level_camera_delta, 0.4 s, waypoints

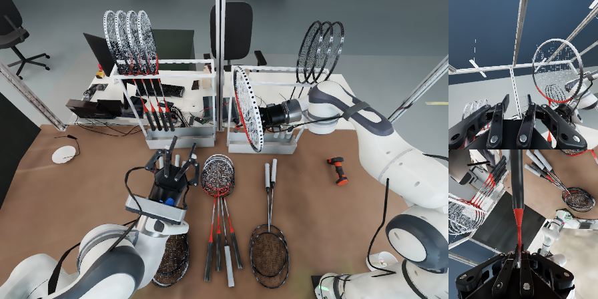R 73 552 511, -96 18 -20, 27 56 -78, 8. L -91 401 302, 31 -50 81, 95 23 -23, 46. Camera 1116, 2 81 58, 100 -3 0

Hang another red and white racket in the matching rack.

R406396511489521522492 L534458500502517501499
